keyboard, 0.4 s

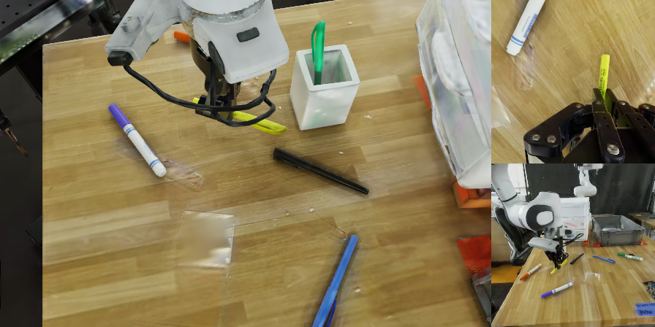R -26 504 339, -2 100 1, 35 0 94, 10. Camera 539, 0 89 45, 100 0 0

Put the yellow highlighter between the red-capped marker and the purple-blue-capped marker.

> a9 f12 w7 x10
